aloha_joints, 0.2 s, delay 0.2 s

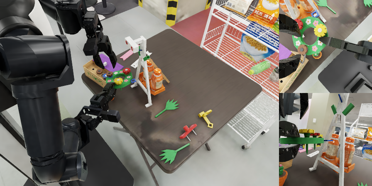R joints 19 -28 55 -95 -90 -33 21, 303 -21 9, 88 46 -12, 0 -26 -97, 16. L joints -49 42 -84 -130 -41 42 -82, 321 44 72, 11 -14 -98, -69 70 -18, 52. Camera -38 -644 820, 39 49 -78, 78 -63 0
[-0.855, 0.737, -1.463, -2.264, -0.720, 0.726, -1.437, 0.55, 0.333, -0.489, 0.957, -1.661, -1.579, -0.569, 0.368, 0.17]

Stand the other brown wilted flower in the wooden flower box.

[-0.827, 0.773, -1.439, -2.274, -0.701, 0.765, -1.426, 0.56, 0.333, -0.489, 0.957, -1.661, -1.579, -0.569, 0.368, 0.00]
